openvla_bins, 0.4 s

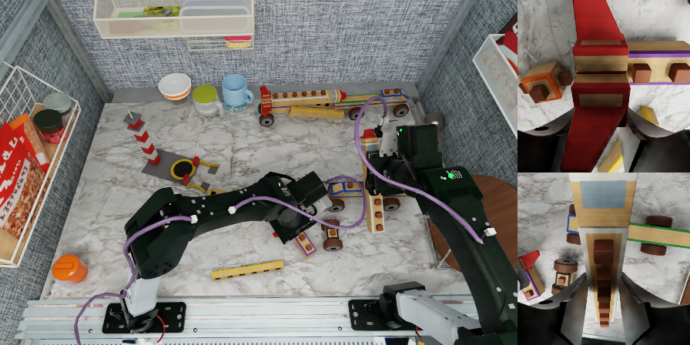R 281 24 760, -9 -13 99, 99 -14 7, 32. L 71 166 852, 25 39 88, 50 73 -47, 31. Camera 859, -2 -54 -84

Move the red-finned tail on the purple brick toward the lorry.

128 128 128 128 128 128 0 128 130 131 128 128 128 0
